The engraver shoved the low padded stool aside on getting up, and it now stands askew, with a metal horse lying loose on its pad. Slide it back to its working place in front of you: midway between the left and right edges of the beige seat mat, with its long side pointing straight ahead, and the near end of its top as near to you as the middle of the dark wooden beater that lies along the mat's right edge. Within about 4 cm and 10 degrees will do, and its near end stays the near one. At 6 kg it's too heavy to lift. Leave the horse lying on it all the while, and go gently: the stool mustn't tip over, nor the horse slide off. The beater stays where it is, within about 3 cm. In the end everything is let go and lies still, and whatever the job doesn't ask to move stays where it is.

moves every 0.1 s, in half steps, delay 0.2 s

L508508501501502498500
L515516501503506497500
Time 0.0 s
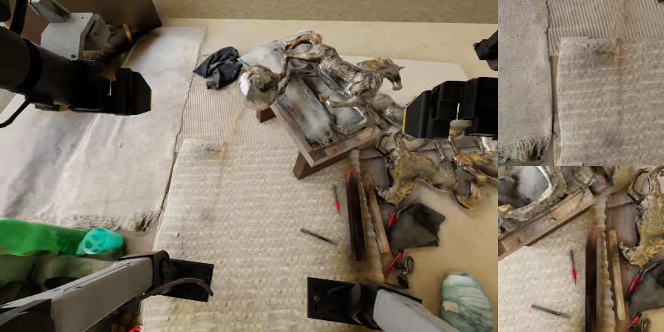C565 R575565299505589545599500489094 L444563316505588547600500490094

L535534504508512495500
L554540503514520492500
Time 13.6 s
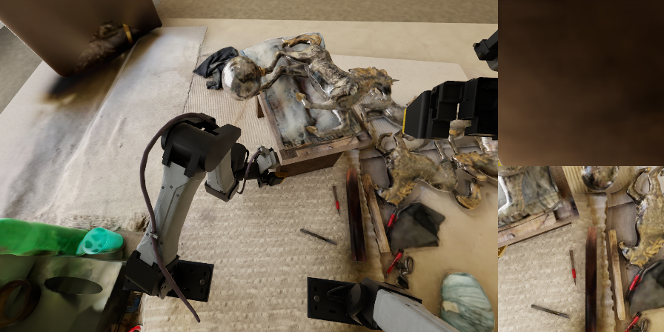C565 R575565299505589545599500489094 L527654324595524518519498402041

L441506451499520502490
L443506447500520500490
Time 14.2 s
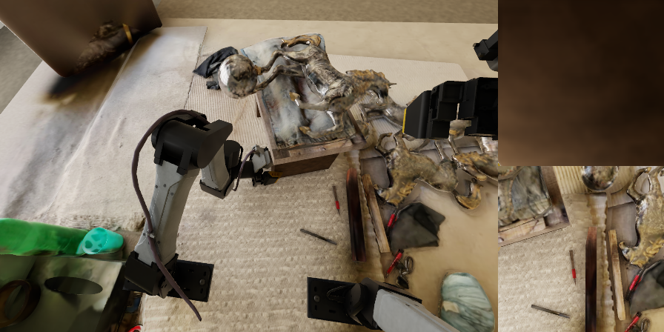C565 R575565299505589545599500489094 L523654324596525515516499401040

L442504432499524496490
L451502437499524496490
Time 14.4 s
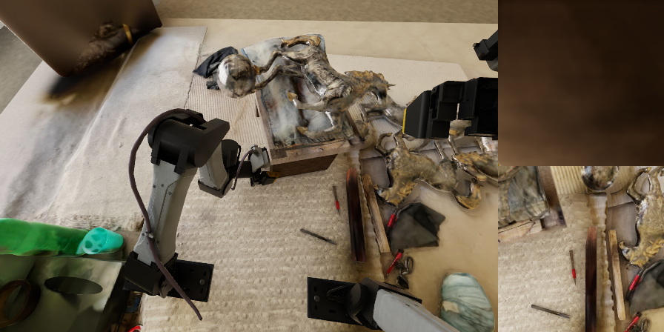C565 R575565299505589545599500489094 L521654324596526514515499401040

L460502441499522497490
L468498448499520496490
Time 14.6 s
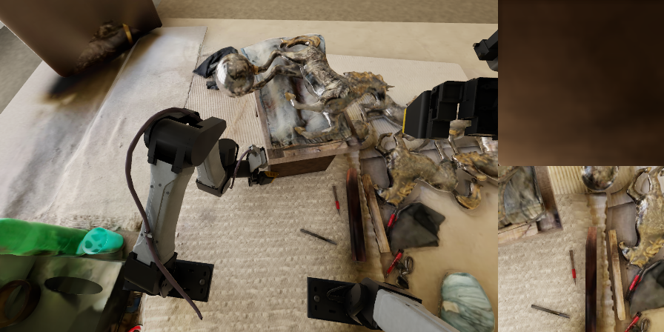C565 R575565299505589545599500489094 L520654324596526513513499401040

L473496452499520496490
L477494458499520496490
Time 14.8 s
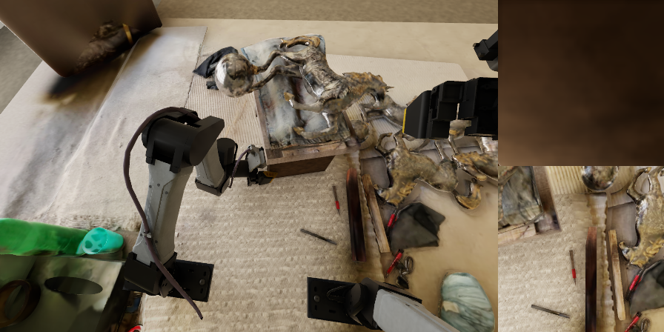C565 R575565299505589545599500489094 L519654324596526512513499401040

L478492460500520494490
L479492458500518494490
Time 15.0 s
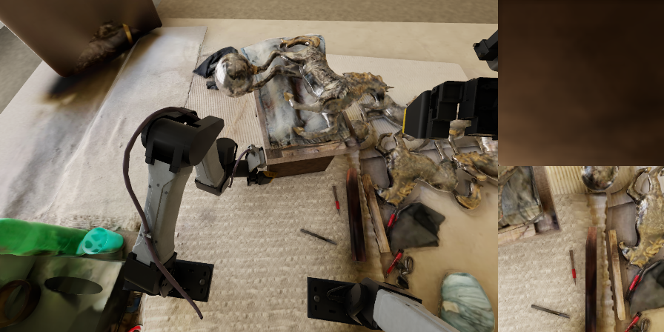C565 R575565299505589545599500489094 L519654324596527512513499401040

L478494456500518494490
L478494456500518494490
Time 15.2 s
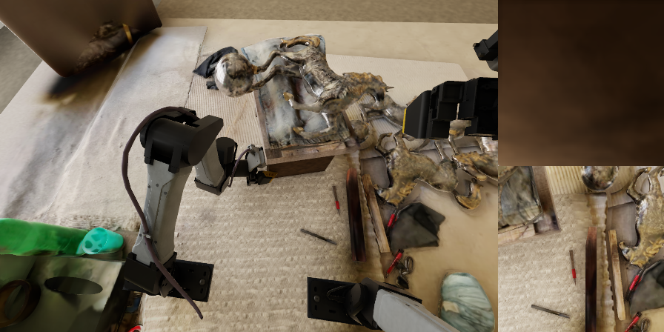C565 R575565299505589545599500489094 L519654324596527512512499401040

L478494456500518494490
L478494456500518494490
L478494456500518494490
L478494456500518494490
L479494458500518494490
L479494458500518494490
L477494458500518494490
L478494456500518494490
L478494456500518494490
L477494458500518494490
L500500500500500500490
hold
L497504497
L494504498
R503506503 L491504495
R507510505499500502500 L488506491498502499490
R513526511496500505500 L485506488496504499490
R521540518495502509500 L482508485496506499490
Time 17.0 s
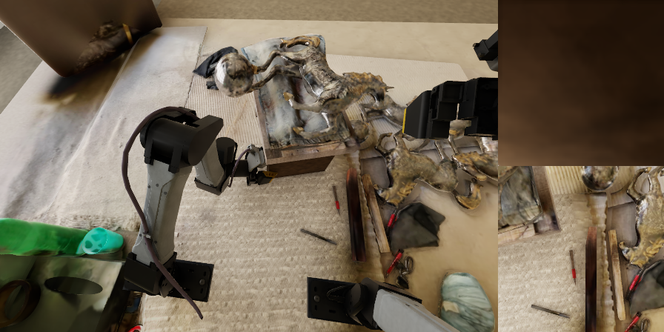C565 R575565299505589545599500489094 L519654324596527512512499401040

R527562525491502512500 L482508481496506499490
R531574526490500516500 L480510478496508499490
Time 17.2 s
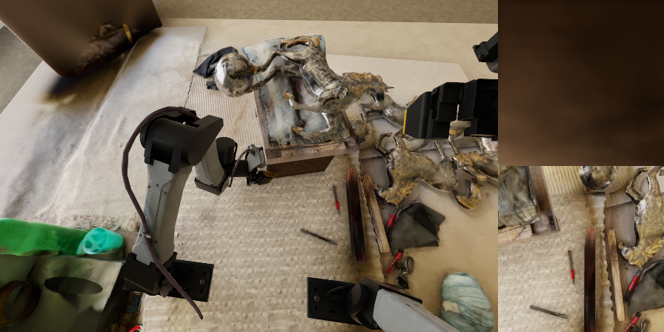C565 R576567299505589545599501488094 L519654324596527512512499401040

R521558518493498514500 L480510478496508499490
R519560518495496515500 L477510475497508497490
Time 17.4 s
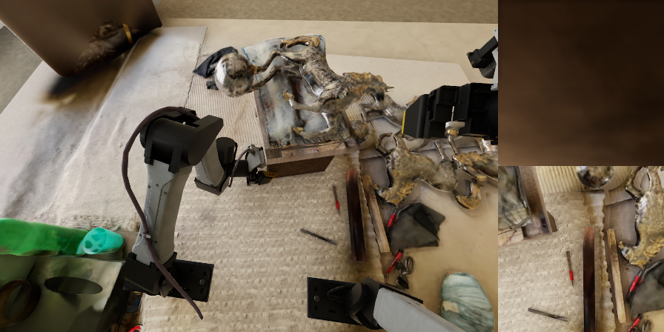C565 R579572301503591542599503486094 L519654324596527512512499401040

R520564520496496516500 L475510474497510497490
R522568516494496517500 L474512471495510496490
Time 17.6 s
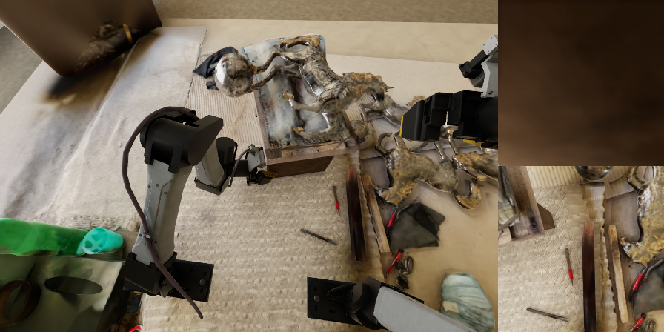C565 R582577303500592540599506486094 L519654324596527512512499401040

R519576513494496521500 L472512473495512496490
R519578513496496522500 L468512471495512496490
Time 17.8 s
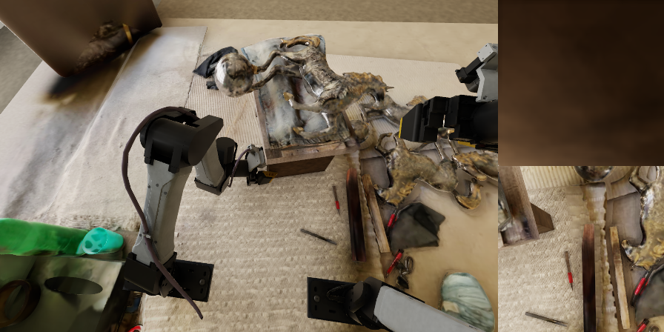C565 R584582304498592539599509486094 L519654324596527512512499401040

R515572512499496521500 L467510473497514497490
R509578510499494521500 L465510474498514495490
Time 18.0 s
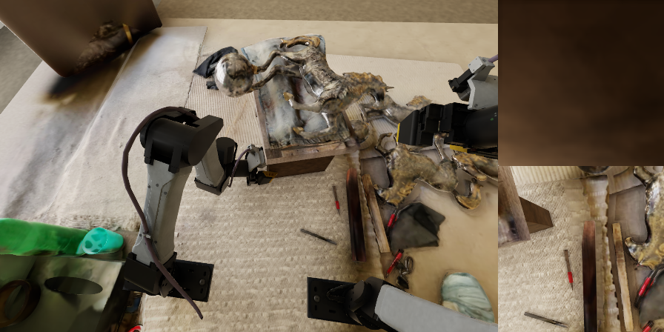C565 R586588305494593537598512485094 L519654324596527512512499401040

R507580509503492522500 L463508474498516495490
R504576506503492522500 L463508474498514495490
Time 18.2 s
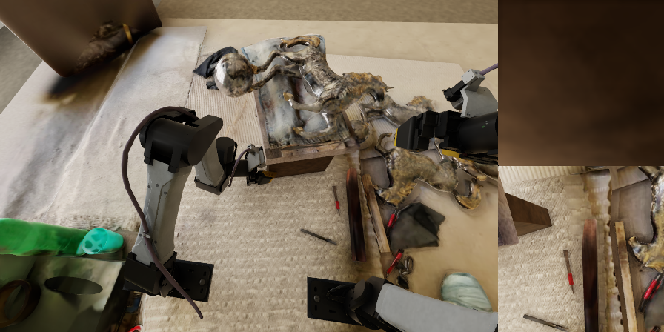C565 R588594306490593536597517485094 L519654324596527511512499401040

R501578504502492524500 L461508473498514495490
R496580505506490525500 L461508473498514495490
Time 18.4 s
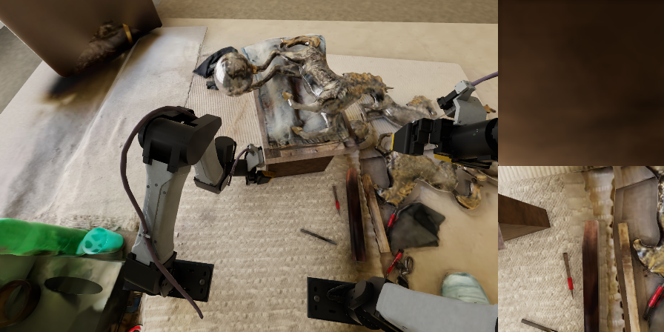C565 R590601307485592536597521486094 L518654324596527510511499401040

R495576502506492524500 L461508473498514495490
R487578500507490526500 L459508472498514495490
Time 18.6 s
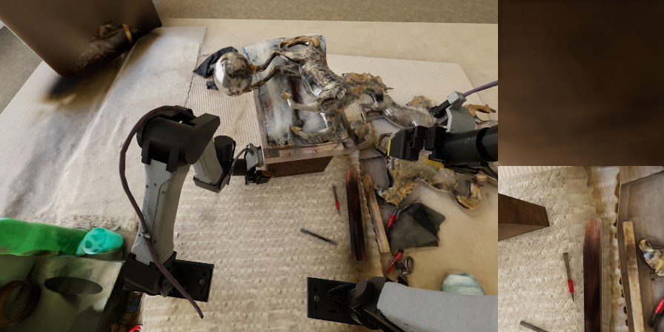C565 R591607307481591536596525487094 L518654324596527509510499400040

R482578502512488526500 L459508472498514495490
R480572501512488526500 L459508472498514495490
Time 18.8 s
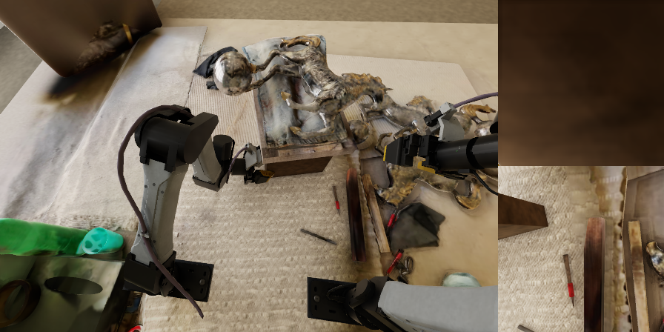C565 R591614307475590536595530489094 L517654325596527508508499400041

R472574500516486527500 L459508472498512495490
R468574505522484527500 L459508472498512495490
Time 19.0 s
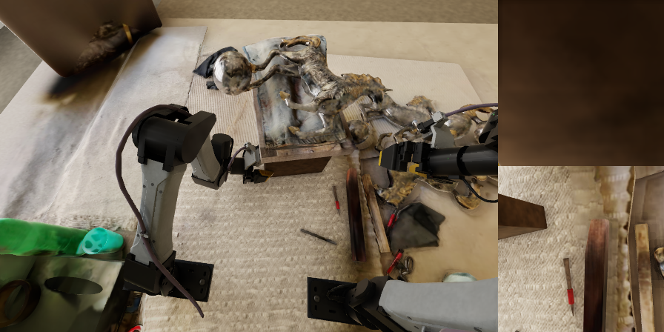C565 R591621307470588538593535492094 L516654325596527506507499400041

R467564503520486527500 L460508470498512495490
R456562503525482526500 L459508472498512495490
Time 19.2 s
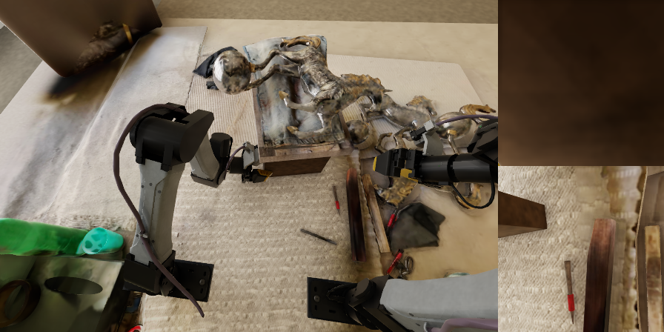C565 R590627308465585540592540496094 L515654325596527505505499400041

R452560508532480524500 L457508472498512493490
R443556509535478526500 L455508473498512493490
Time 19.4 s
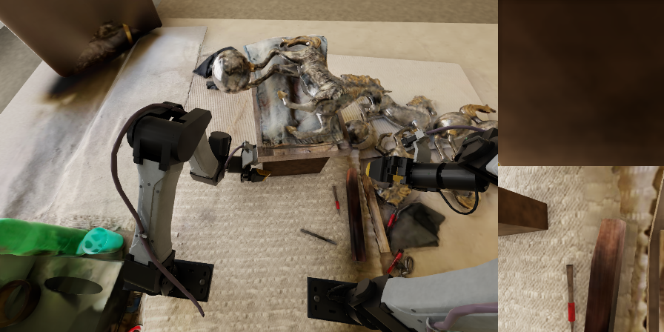C565 R587634308459581542589545501094 L514654325596527503504499400041

R438550507535476526500 L453508472498512493490
R438534512539476523500 L453508472498512493490
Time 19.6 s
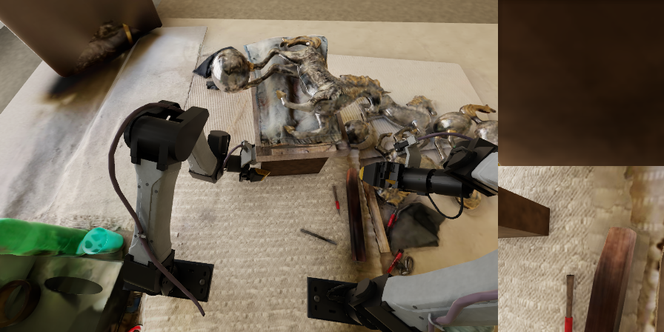C565 R585639309454576546587548509094 L513654326596527501502498400041

R437526515540474519500 L453508472499512491490
R434518517541474517500 L453508472499510491490
